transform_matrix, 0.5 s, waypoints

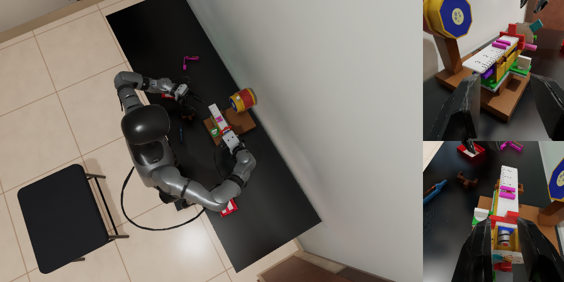R 290 -42 176, -3 87 -48, 97 14 19, 24. L 245 142 138, 54 -83 -12, -84 -54 0, 47. Camera 87 -322 1257, 12 25 -96, 90 -44 0
right matrix: -0.234 0.972 -0.028 0.290 0.465 0.137 0.874 -0.042 0.853 0.192 -0.484 0.176; gripper: 0.024
left matrix: 0.065 -0.839 0.541 0.245 -0.102 -0.545 -0.832 0.142 0.993 -0.001 -0.121 0.138; gripper: 0.047

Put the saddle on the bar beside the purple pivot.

right matrix: -0.480 0.877 -0.019 0.266 0.449 0.264 0.853 -0.034 0.754 0.401 -0.521 0.177
left matrix: 0.048 -0.842 0.537 0.252 -0.079 -0.539 -0.838 0.201 0.996 -0.002 -0.092 0.120
